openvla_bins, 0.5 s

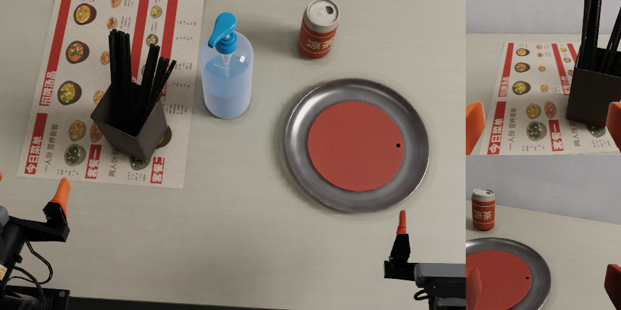R 291 92 759, 7 -88 47, 98 -2 -19, 100. L -298 40 799, 17 -79 59, 99 14 -10, 100. Camera 941, 0 -33 -94

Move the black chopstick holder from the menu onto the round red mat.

128 128 128 128 128 128 255 164 107 161 105 128 160 255
